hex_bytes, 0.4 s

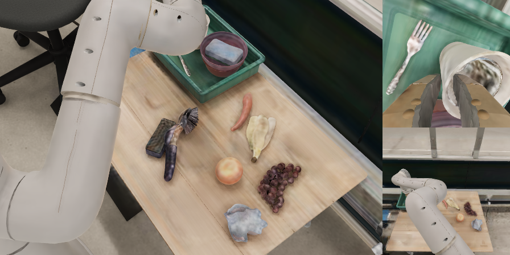R 0 957 1057, 11 98 18, 54 -21 82, 35. Camera 1046, 1 82 57, 100 -1 0

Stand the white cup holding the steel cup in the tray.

77E8284DC800800800BC3
